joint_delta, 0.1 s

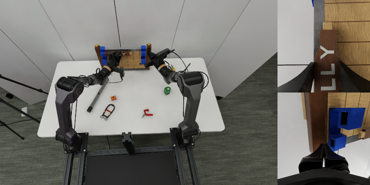R joints 9 116 -53 -21 -60 11, 504 -152 212, 89 47 1, -47 89 0, 0. L joints -26 123 -65 8 -53 85, 510 44 206, 86 -52 1, 1 0 -100, 38. Camera -171 -48 936, 47 -2 -88, -5 -100 0

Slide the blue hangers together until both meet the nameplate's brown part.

L517497506502502495462
